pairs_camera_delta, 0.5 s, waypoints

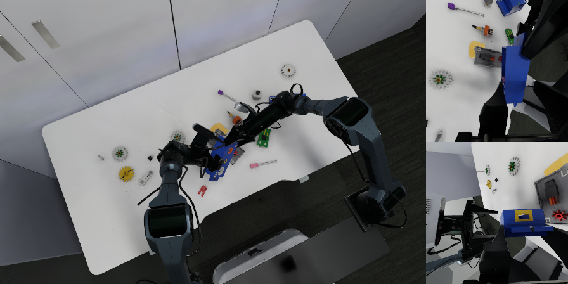R 66 2 1125, -74 56 37, 49 6 87, 70. L -1 51 1095, 50 9 86, 77 42 -49, 61. Camera 1229, 2 -26 -96

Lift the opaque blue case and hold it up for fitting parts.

R: position x=+0 y=+0 z=+0 grip=-16 | L: position x=+8 y=+1 z=+15 rotation rx=+0.5 ry=-0.5 rz=+0.4 grip=-1
